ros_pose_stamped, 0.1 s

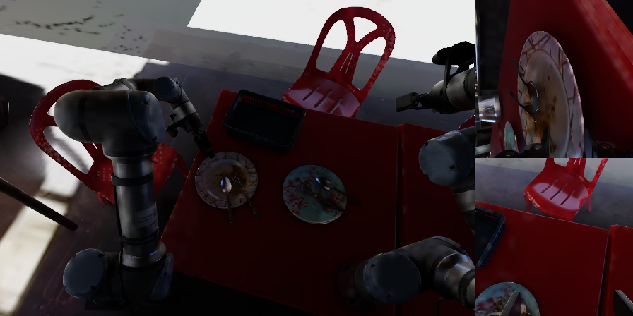R 378 -447 412, 46 -2 -89, -2 -100 1, 87. L 450 113 32, -72 -51 -47, 38 27 -88, 35. Camera -103 -2 997, 49 1 -87, 1 -100 0
right_pose: {position: {x: 0.3780, y: -0.4472, z: 0.4120}, orientation: {x: 0.971, y: -0.009, z: 0.239, w: 0.006}}
right_gripper: {position: 0.0874}
left_pose: {position: {x: 0.4500, y: 0.1130, z: 0.0320}, orientation: {x: -0.392, y: -0.762, z: 0.457, w: 0.239}}
left_gripper: {position: 0.0349}

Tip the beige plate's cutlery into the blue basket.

left_pose: {position: {x: 0.4450, y: 0.1096, z: 0.0305}, orientation: {x: -0.393, y: -0.762, z: 0.457, w: 0.238}}
left_gripper: {position: 0.0319}
